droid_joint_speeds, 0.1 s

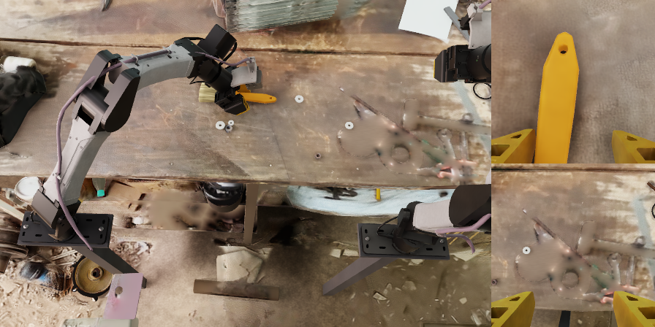R joints -11 76 96 -82 -6 -12, 278 -435 307, 47 2 -88, 5 -100 0, 54. L joints -39 139 106 -32 32 42, 373 -14 15, -5 -64 -77, -100 0 7, 51. Camera -253 -15 1011, 40 0 -92, 3 -100 2

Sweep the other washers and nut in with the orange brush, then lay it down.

[0.45, -0.05, -0.37, 0.33, -0.01, -0.03, 0.45, 0.06, -0.56, -0.52, -0.02, -0.11, -0.16, 0.03]
